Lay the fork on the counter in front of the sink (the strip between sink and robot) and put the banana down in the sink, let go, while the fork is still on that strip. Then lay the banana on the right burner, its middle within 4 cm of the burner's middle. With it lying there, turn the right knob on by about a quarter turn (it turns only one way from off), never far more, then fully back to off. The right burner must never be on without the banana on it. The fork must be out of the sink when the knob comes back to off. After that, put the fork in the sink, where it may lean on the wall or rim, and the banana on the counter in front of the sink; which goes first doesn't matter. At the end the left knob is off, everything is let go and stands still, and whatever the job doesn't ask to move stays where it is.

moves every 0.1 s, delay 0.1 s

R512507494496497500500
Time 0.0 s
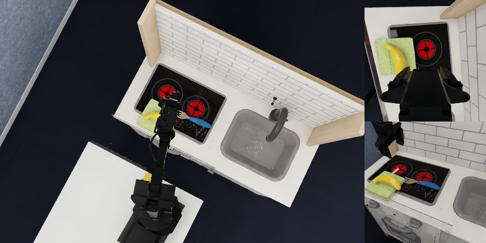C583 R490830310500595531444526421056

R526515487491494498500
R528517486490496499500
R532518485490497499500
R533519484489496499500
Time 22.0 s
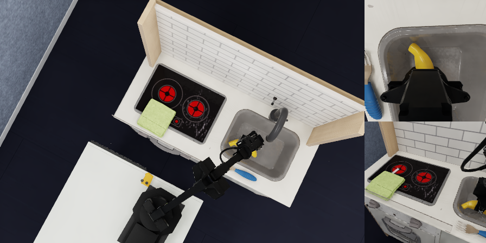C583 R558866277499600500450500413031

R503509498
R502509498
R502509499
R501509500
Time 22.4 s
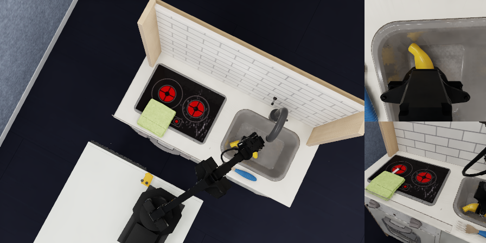C583 R559870276500600501450501413031

R501510499
R501506500
R500504500
hold
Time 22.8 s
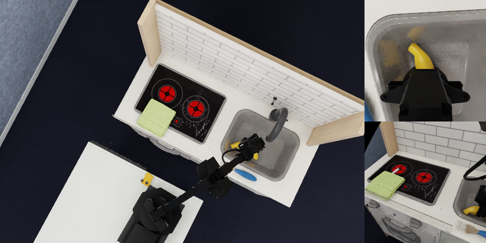C583 R560872275500600500449500414031

hold
hold
R501501500499499500520
R501500500500500500520
R499500501500500501516
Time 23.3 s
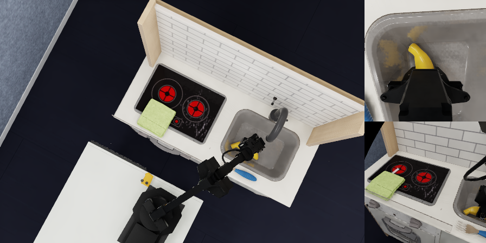C583 R560873275500600500449500414041

hold
hold
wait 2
R501482500500500500506
R500466499500500500506
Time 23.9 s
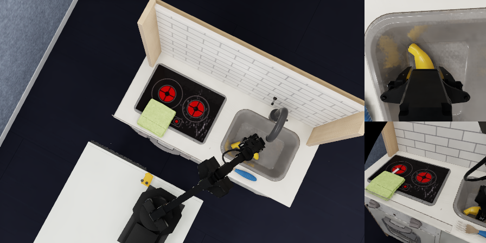C583 R560872275500600500449500414051

R500473501
R501486501
R499497499
R498498499
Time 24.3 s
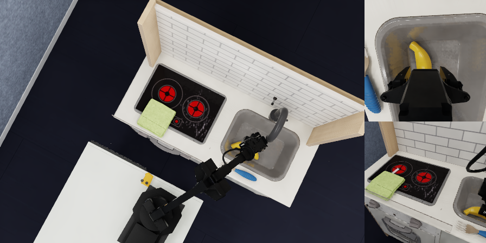C583 R561865276501600501450501414056

R498498498
R498498499
R499498499
hold
hold
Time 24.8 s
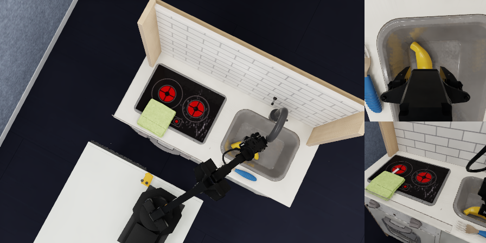C583 R560865275500600501450501414056

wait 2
R500507500
R499513501
R500515501
R499516501
R499514502
R500512502
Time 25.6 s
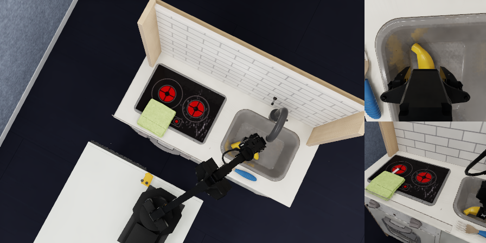C583 R560868275499600500450499414056

R501511503
R500511503
R501510503
R502507504501499499460
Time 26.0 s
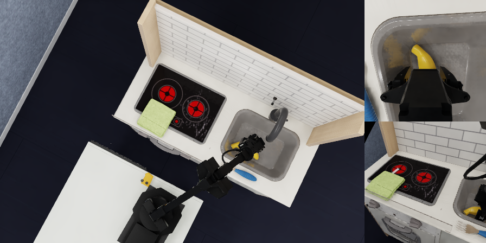C583 R559871275499600499450499414056

R501504504500499499460
R501503503500500499466
R501503503501500499477
R501503503501499499478
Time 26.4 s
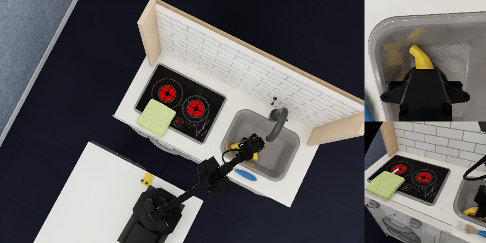C583 R559872275499600499450499413031

R501503503500499499478
R501502502
R500502502
R500502501
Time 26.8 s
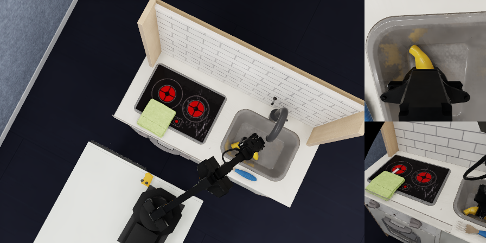C583 R560872275499600500450499413031

R499502501
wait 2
R496479502
R492458503
R484448509500501500490
R480445514501502499490
R476460516500508500490
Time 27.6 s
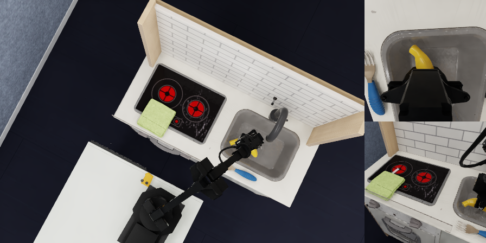C583 R556860278500600500449500414031

R473474517500515500490
R470484519500516501490
R467489520500515501490
R478491515500509501490
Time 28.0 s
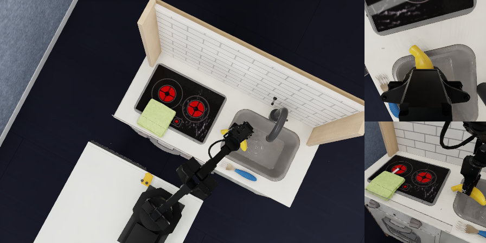C583 R546853285501600499432500427031

R477492515500509501490
R474493518501515500490
R478493514501510500490
R476493517501509500490
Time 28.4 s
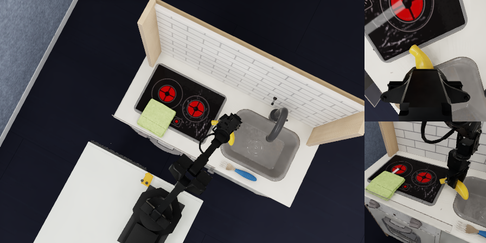C583 R537852292500600498421499439031

R473493520501515500490
R479494515501509500490
R477493517501509500490
R473493519501515501490
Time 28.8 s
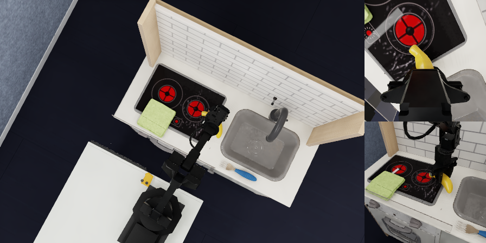C583 R529852298500600498412499453031

R479493516501509500490
R480495516501509500490
R482497515501513500490
R483499513500510500490
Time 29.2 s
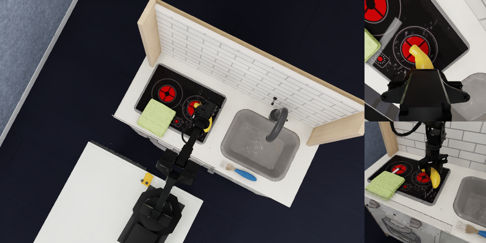C583 R520851304500600499405500470031

R488504509500504500490
R492508506
R495508504500502500490
R496505503
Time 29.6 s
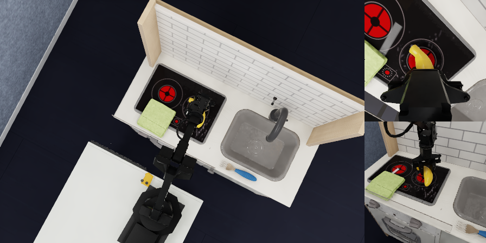C583 R516854308500600499403500476031

R496503503
R497503503
R498503504501502500490
R498503503
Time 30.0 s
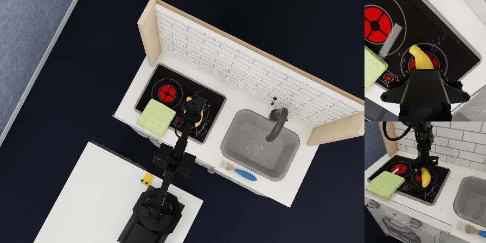C583 R514857309500600499403500477031

R498502502
hold
hold
hold
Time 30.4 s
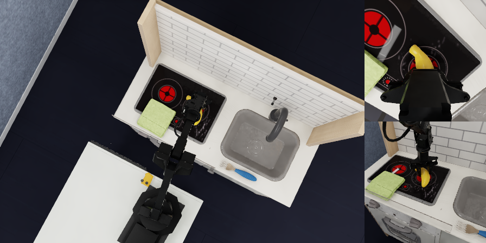C583 R514857310501600500403501478031

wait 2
R500499499499501501521
R500499499499501501521
R500500499499500500516
hold
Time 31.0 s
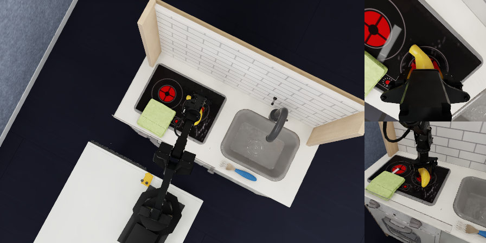C583 R514858310500600500402500478049

hold
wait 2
R501479499501501499500
R500460498501502497500
R500461493504506491500
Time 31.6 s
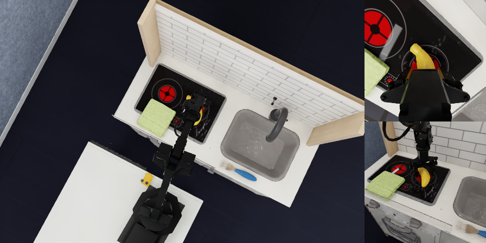C583 R514854310500600499402500480050

R497473486507509486500
R493483475508508486500
R490485470509506488500
R492488475507505491500
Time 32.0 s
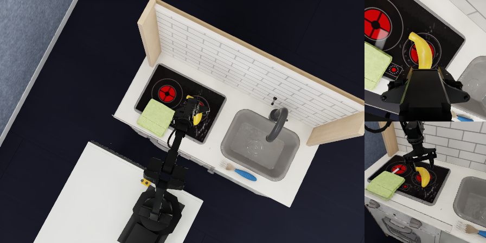C583 R513845302518598504402518494050

R493490474508502493495
R492493470510502494495
R491494464510502495500
R493494478507500497500
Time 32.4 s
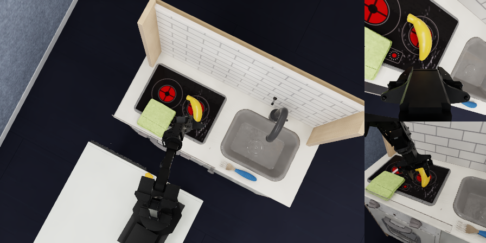C583 R510842290529595513404528503046

R493497478508499499500
R491500472511500500500
R490501464511500501500
R494499476508500501500
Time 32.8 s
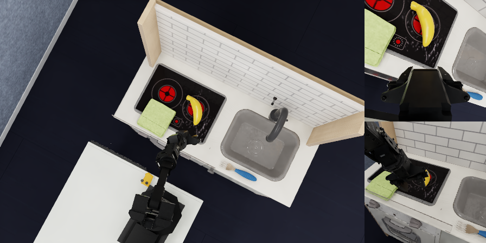C583 R506842280530592524405530506046

R492503477508501504500
R491507472511503508500
R492508470509503508500
R494510477507506511495
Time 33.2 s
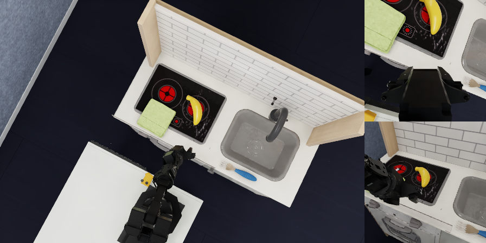C583 R501844270523591535403521509046

R493514479506507516495
R493515482503508519500
R496517484500510520500
R497517489500510520500
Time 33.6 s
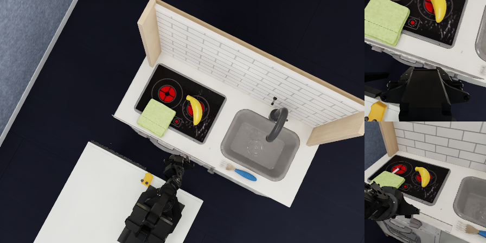C583 R498849264507591541401501516041

R497517490499510520500
R498516493500509520500
R499515496501509520500
R500515498501509520500
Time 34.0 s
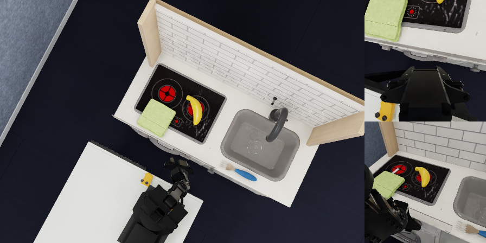C583 R496855261487590541407475525041

R499515499501509520500
R500515500502509520495
R500514500504508520495
R502514500505507521500
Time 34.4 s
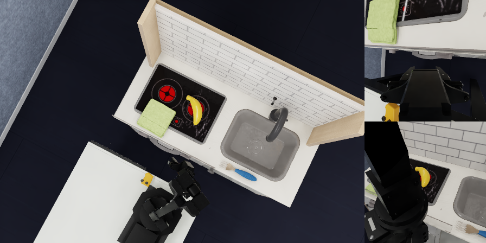C583 R495861262468583545419451532038

R502515500505507521500
R503515502506507520500
R502515502507506520500
R504516502509505519500
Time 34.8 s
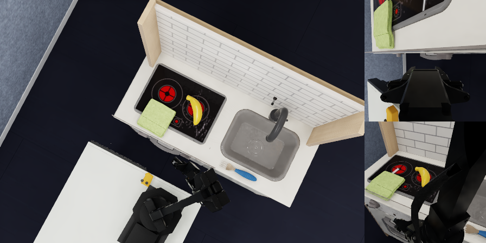C583 R496867263450568554437429532036

R505517501510504518500
R504511499506504512500
R504509500506503509500
R505507502507501508500
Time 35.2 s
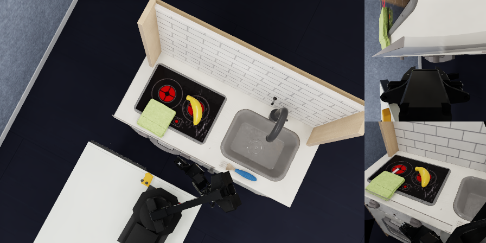C583 R497872263441554561452417527036

R506508503507501508500
R504505501505501506500
R503502502502502503500
R503499505502503502500
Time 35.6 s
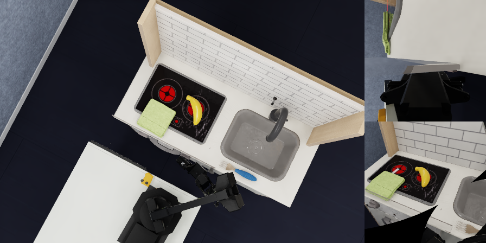C583 R499875265437543564459411520036

R503498507502503501500
R504498507501503501500
R503498506
R501498504502501501471
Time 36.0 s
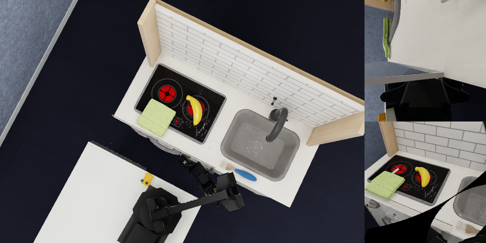C583 R501875266439543567460411521036

R500498502502501501471
R502499502501501500484
R502498502
R501497502
